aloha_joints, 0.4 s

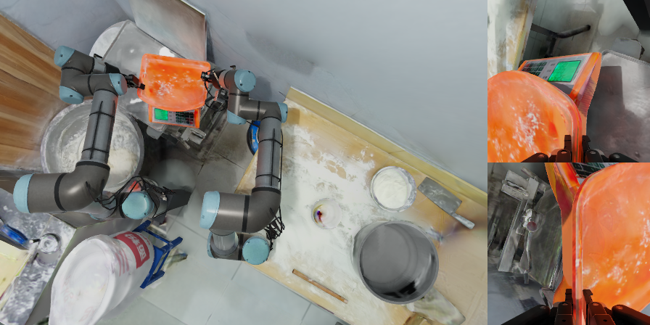R joints 105 -65 86 -129 -54 12, 611 190 237, 10 63 -77, -18 77 61, 14. L joints 113 -81 100 -101 -127 11, 479 443 242, 14 -60 -79, -20 76 -62, 12. Camera 232 -125 1458, 8 3 -100, 35 -94 0
[1.971, -1.411, 1.743, -1.769, -2.224, 0.197, 0.14, 1.828, -1.136, 1.502, -2.256, -0.948, 0.217, 0.16]

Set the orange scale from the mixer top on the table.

[1.909, -1.450, 1.803, -1.815, -2.226, 0.141, 0.00, 1.773, -1.184, 1.576, -2.253, -0.926, 0.167, 0.00]
